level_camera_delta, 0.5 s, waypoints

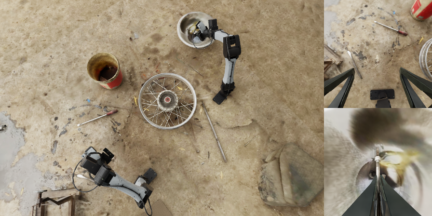R 281 1421 992, -60 68 43, 58 0 81, 7. L -350 1153 13, -35 87 35, 69 -2 72, 98. Camera 1465, 0 97 25, 100 0 0

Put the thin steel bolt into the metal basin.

R499499502502499502493 L500500500
